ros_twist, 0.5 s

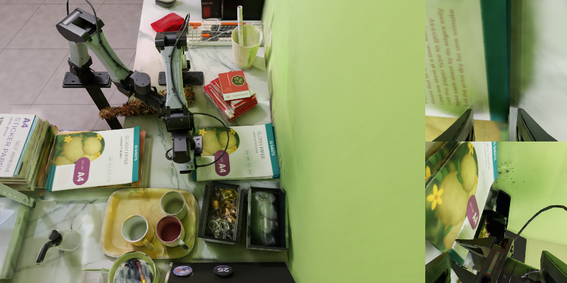R 261 236 109, 46 87 -20, 0 23 97, 71. L 392 280 28, 7 21 -97, 3 -98 -21, 35. Camera 828 345 1014, -45 0 -89, 0 100 0

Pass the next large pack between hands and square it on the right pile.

right_twist: {linear: {x: -0.001, y: 0.000, z: 0.001}, angular: {x: 0.00, y: 0.00, z: 0.00}}
right_gripper: {position: 0.071}
left_twist: {linear: {x: 0.000, y: 0.031, z: 0.011}, angular: {x: -0.03, y: 0.00, z: 0.00}}
left_gripper: {position: 0.034}
